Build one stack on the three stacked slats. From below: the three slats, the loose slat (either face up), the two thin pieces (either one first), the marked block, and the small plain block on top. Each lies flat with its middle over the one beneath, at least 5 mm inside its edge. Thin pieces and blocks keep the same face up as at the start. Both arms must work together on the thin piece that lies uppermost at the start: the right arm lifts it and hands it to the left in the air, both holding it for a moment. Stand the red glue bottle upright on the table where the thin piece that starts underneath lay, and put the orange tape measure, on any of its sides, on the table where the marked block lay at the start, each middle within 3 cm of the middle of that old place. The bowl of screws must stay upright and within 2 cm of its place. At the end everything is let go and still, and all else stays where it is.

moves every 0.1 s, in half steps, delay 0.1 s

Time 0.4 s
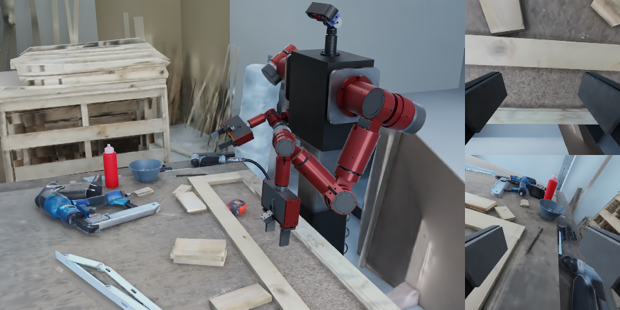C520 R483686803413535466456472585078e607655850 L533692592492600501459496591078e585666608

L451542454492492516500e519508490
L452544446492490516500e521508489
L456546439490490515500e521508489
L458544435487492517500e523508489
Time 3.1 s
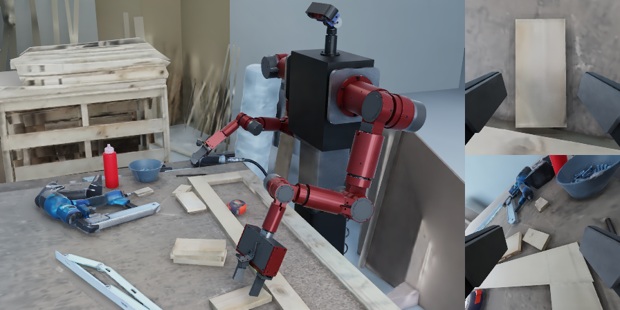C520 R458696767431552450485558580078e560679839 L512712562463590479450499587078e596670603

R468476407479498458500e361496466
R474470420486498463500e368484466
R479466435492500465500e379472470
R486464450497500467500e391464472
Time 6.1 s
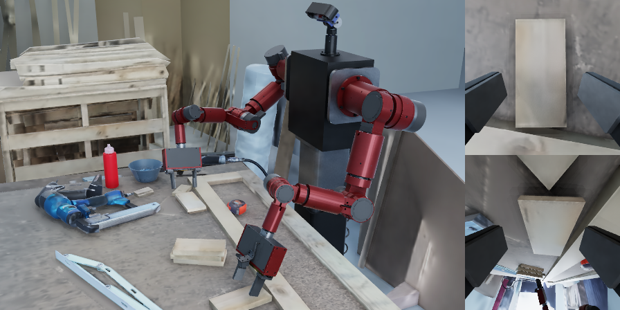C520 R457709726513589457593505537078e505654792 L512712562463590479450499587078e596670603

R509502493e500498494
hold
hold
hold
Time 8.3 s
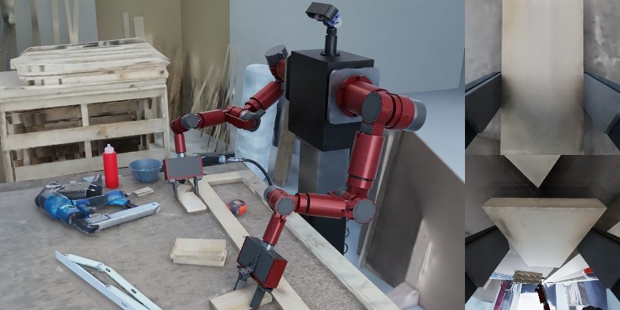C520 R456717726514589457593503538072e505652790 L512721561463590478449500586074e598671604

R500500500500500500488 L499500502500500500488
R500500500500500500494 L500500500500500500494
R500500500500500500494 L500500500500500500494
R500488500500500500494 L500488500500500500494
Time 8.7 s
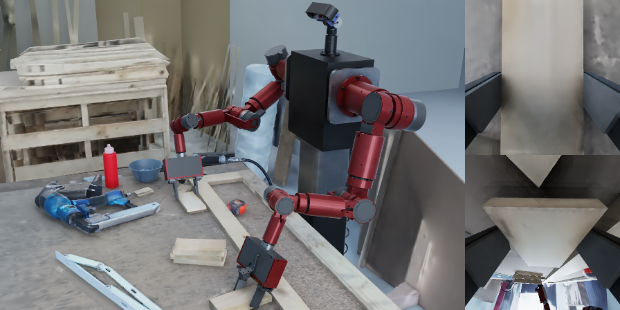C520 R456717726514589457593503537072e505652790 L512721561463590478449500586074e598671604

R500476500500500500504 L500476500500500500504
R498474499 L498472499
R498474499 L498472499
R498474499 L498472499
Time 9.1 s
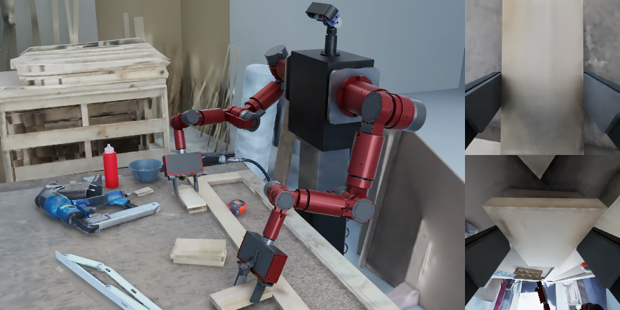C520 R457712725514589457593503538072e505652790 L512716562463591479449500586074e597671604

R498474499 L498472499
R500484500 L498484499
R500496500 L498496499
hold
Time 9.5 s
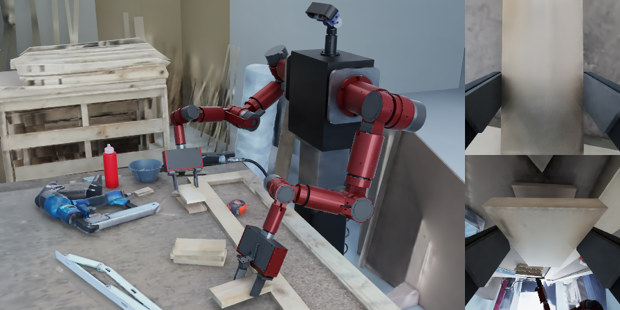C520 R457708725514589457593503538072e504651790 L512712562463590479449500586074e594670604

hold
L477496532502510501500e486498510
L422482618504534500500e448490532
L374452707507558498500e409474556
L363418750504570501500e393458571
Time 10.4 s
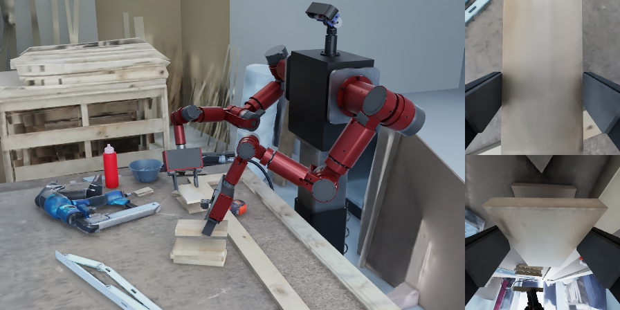C520 R457708725514589457593503538072e504652790 L482694619457590502505500600074e573661619

L500500500
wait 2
L500512500
L500524500
L502528501
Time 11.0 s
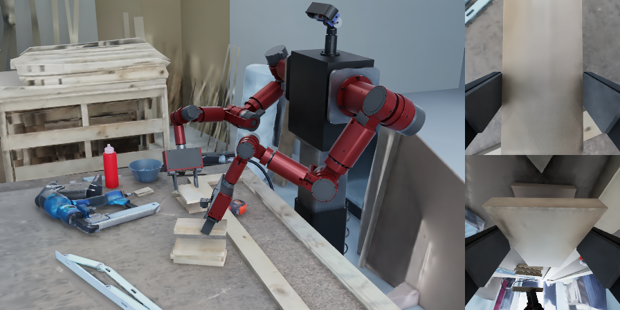C520 R457708725514589457593503538072e504652790 L482697619456590503505499600074e573661619

L502528501
L500528500
L501528498
L503526499
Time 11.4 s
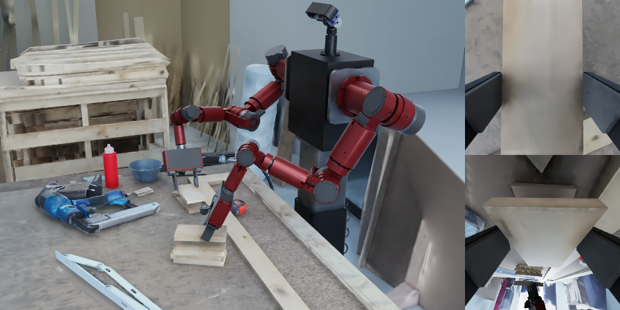C520 R457708725514589457593503538072e504652790 L482702619456590503505499600074e575663620

L503526499
L502518501
L502512501
L500512500
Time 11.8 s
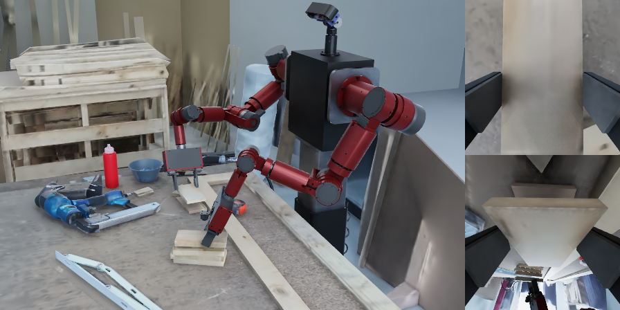C520 R457708725514589457593503538072e504652790 L482706619456590503505499600074e576664620

L500510500
L500508500
L501504498500500500514
L503502499500500500505
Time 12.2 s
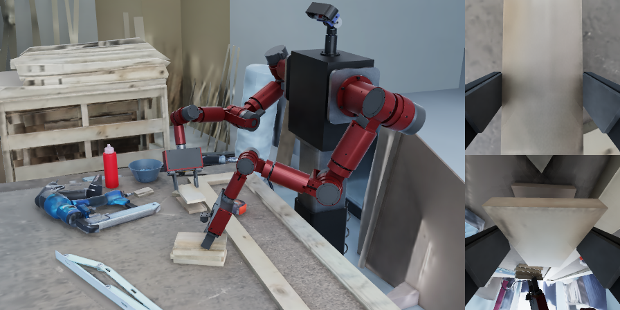C520 R457708725514589457593503538072e504652790 L482707619456590503505499600077e576664620

hold
hold
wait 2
L500488500
L500476500
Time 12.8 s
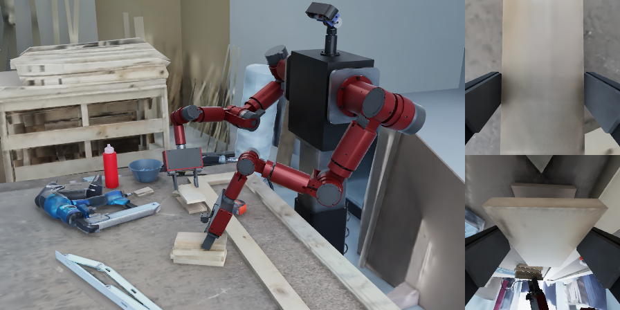C520 R457708725514589457593503538072e504652790 L483706618457590502505499600078e576664620

L497472501
L497472501
L497472501
L497472501
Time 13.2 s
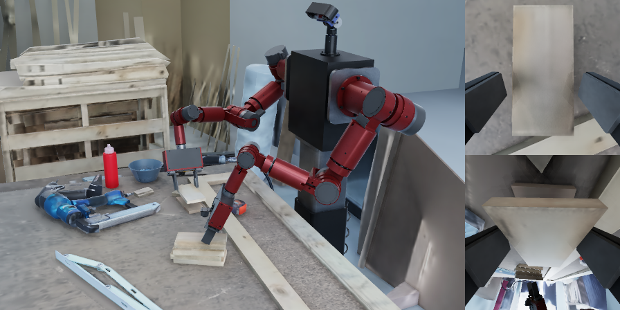C520 R457708725514589457593503538072e504652790 L482701618457590502505500600078e575663620

L497482501
L497494501
hold
hold
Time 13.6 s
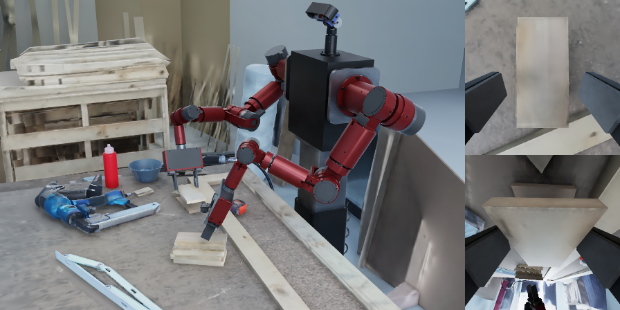C520 R457708725514589457593503538072e504652790 L482699619457590502505500600078e574662620

L498500516500506500500e499500504
L498498557497526501500e496500511
L498496608497550501500e493500519
L503494648499566504500e490498526
L513490671497576508500e490498533
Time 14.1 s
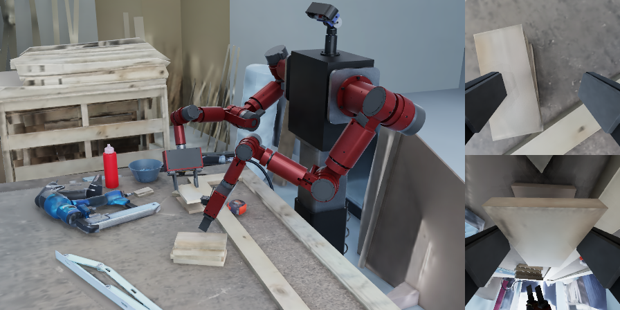C520 R457708725514589457593503538072e504652790 L482698640458589516538502592078e572662623

L528486679498580510500e489498534
L537484671498578510500e489496534
L541484648498568510500e491496531
L539484613500552511500e495498524
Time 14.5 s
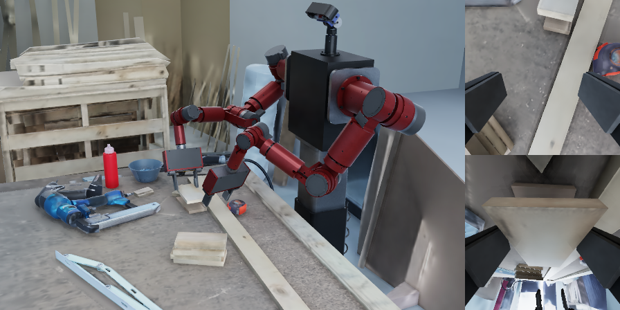C520 R457708725514589457593503538072e504652790 L490695676467587537583508555078e571661630

L526490567502532507500e499500515
L510496525501512503500e498498506
L500500504
hold
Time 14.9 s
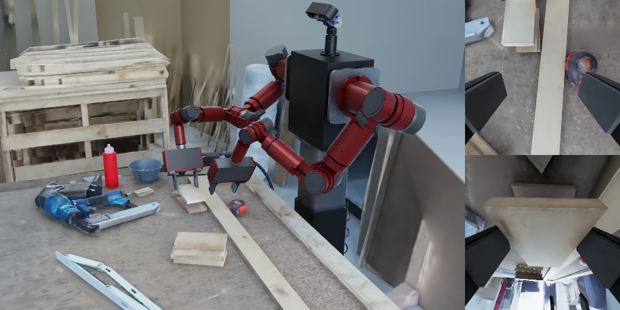C520 R457708725514589457593503538072e504652790 L493693685470586542590510543078e570661632

hold
hold
R506496489e503502497
R527488461500500504500e517506489
R558478423500498511500e533514480
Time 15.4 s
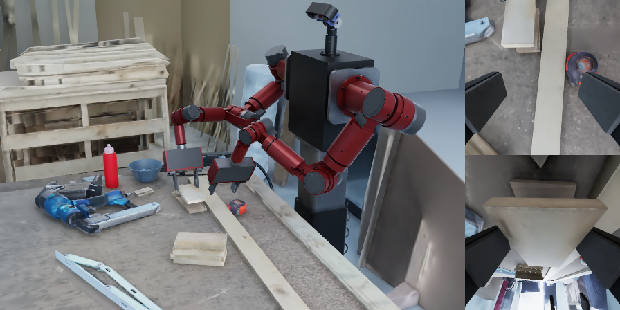C520 R459707722512590457593505537072e507652788 L493693685470586542590510543078e570661632

R593472400498496510500e542516473
R615470396497492508500e545514472
R617472409496490505500e541512475
R583482443495492502500e527508484
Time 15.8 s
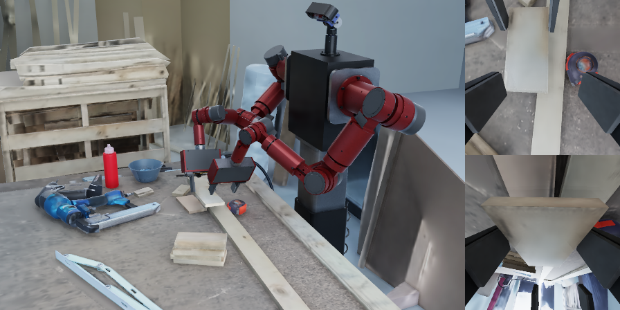C520 R482700700509589456591511541072e514655784 L493693685470586542590510543078e570661632

R534494478e510504495
R506500496
hold
hold
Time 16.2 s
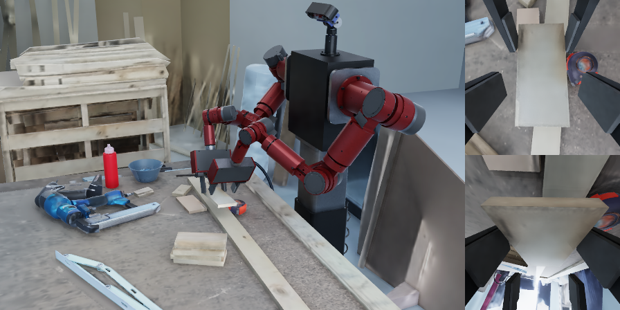C520 R485699698509589455590512542072e516656783 L493693685470586542590510543078e570661632

hold
R500494504499502502500
R498488510497502503500
R499488508
R500488504
R501486503
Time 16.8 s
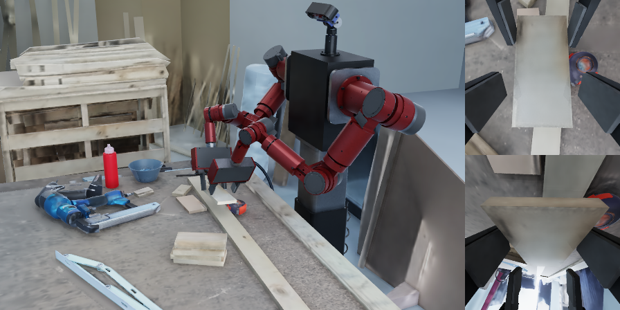C520 R485697700508588454590514541072e516657784 L493693685470586542590510543078e570661632

R500488500
R500488500
R502486501
R500486500
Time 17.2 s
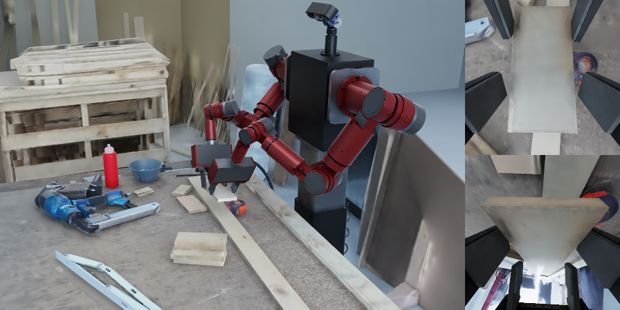C520 R485694700508588454590514541072e516656784 L493693685470586542590510543078e570661632

R500488500
R500494500
hold
hold
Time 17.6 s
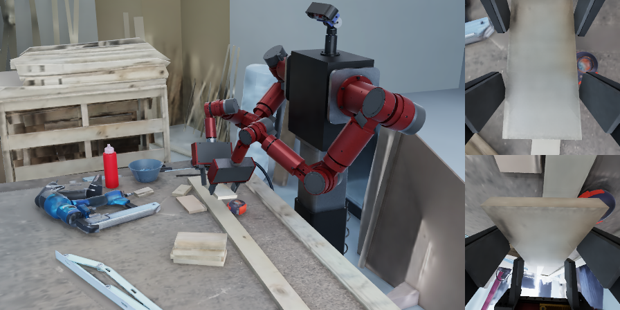C520 R485693700508588454590514541072e515656784 L493693685470586542590510543078e570661632

hold
L500500500500500500494
L500500500500500500494
L500500500500500500488
L500500500500500500488
L500500500500500500488
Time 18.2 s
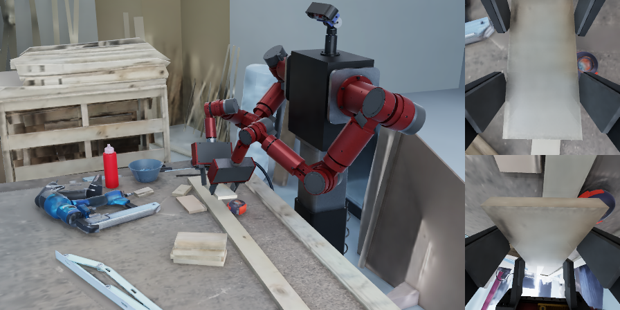C520 R485693700508588454590514541072e515656784 L493693685470586542590510543073e570661632

L500500500500500500494
L500500500500500500494
L500500500500500500494
L500500500500500500504
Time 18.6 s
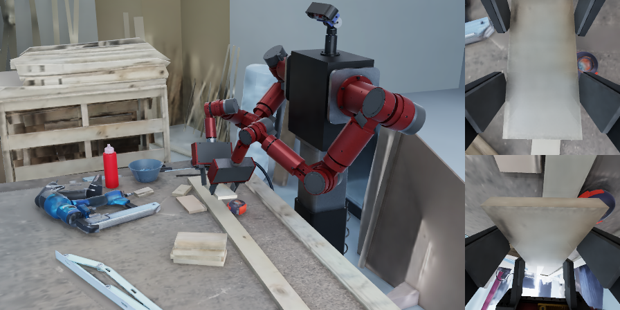C520 R485693700508588454590514541072e515656784 L493693685470586542590510543073e570661632

hold
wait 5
R500500500500500500514
R500500500500500500507
hold
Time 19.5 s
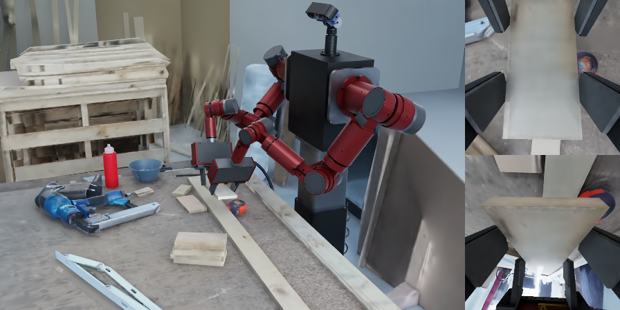C520 R485693700508588454590514541079e515656784 L493693685470586542590510543073e570661632

hold
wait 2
R499490504
R497478508
R496484505
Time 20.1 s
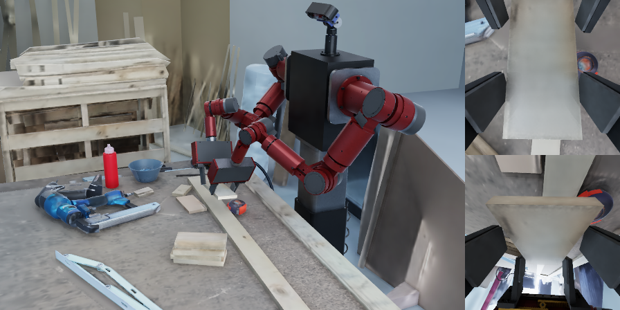C520 R485691701508588454590514541079e515656784 L493693685470586542590510543073e570661632

R495484507
R495478509
R496486505
R499496502
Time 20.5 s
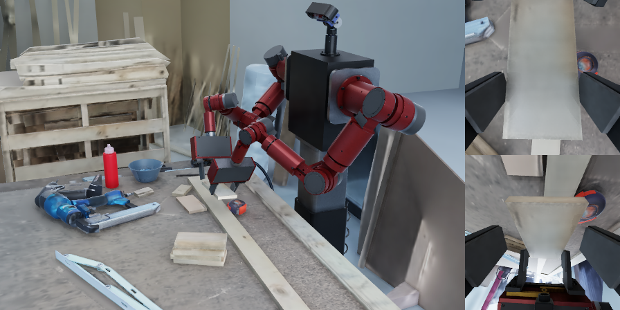C520 R484687702508588453590514541079e514655784 L493693685470586542590510543073e570661632

hold
hold
hold
L496500488501492498500e501500498
L482504451501474496500e505504491
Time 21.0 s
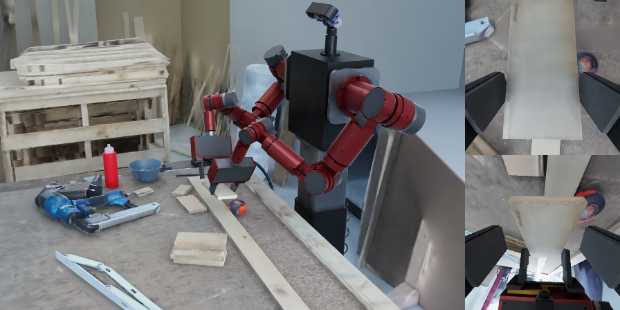C520 R484687702508588453590514541079e514655784 L492693684469586541588510546073e571662631

L467510405502452494500e513510481
L462516366505436493500e518514475
L466516338505424493500e524516470
L477516321505418493500e524516469
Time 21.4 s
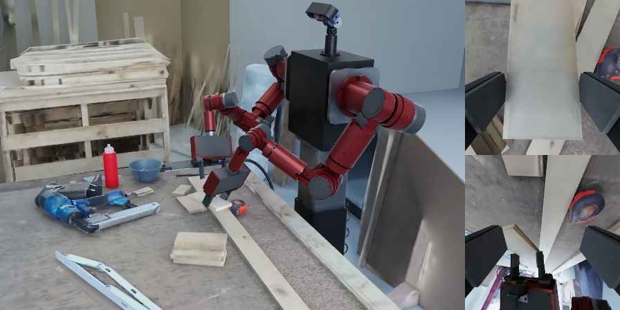C520 R484687702508588454590514541079e514655784 L484696651456587523551503586073e575664626

L491512324506422496500e526514469
L502508339504432500500e525514473
L509506371502446501500e520510480
L509504424502468501500e513506488
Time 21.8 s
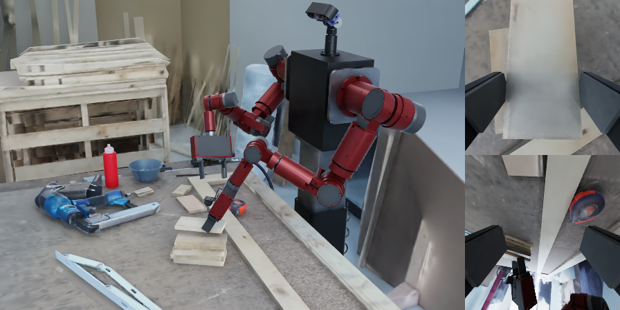C520 R484687702508588454590514541079e514655784 L484698622450587504509500600073e578666622

L503502474502488501500e504502495
L500500494
hold
hold
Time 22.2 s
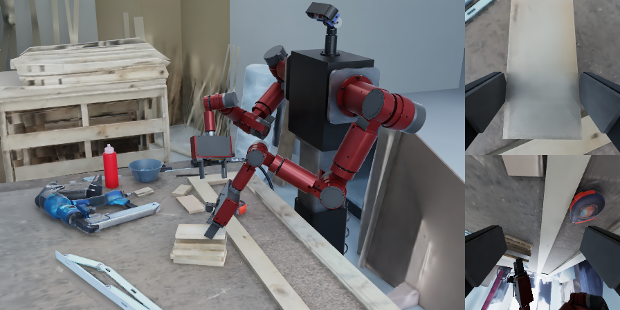C520 R484687702508588454590514541079e513655785 L484698619450586502504500600073e580667621

hold
R490508505502500501500e497500501
R468530518506500500500e489494507
R444556537513502500500e476488512
R423572557517504500500e468484516
R412578572518504498500e466480517
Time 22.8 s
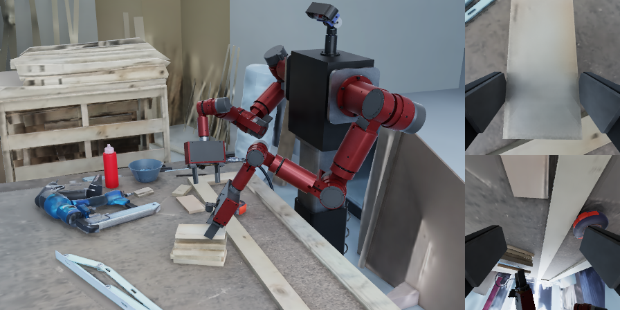C520 R473698709507592461591510541079e509653787 L484698618450586502504500600073e580667621

R412576583518506498500e463476518
R422566584516506497500e468478518
R439548573511506498500e475482514
R464526546507504498500e486490510
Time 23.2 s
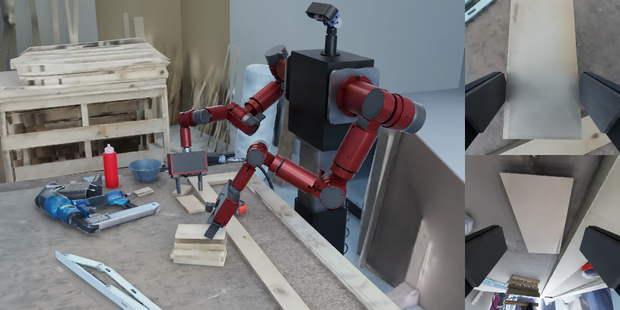C520 R457712726508595471592504538079e503649790 L484698618450586502504500600073e580667621

R485510518e495496502
R497500503
hold
hold
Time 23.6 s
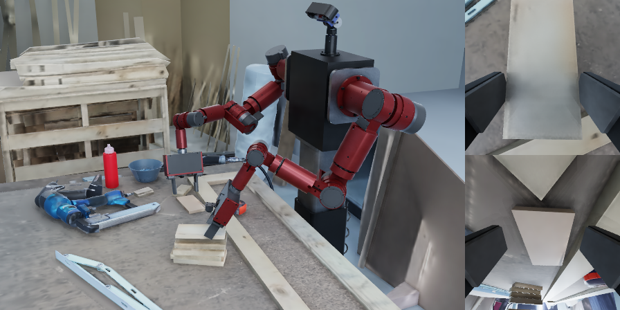C520 R455714728508596472592503538079e502648790 L484698618450586502504500600073e580667621

hold
R501506498500498500500 L500504500
R501512498500494500500 L500508500
R501512498500492500500 L502510501
R501512498500494500500 L502508501
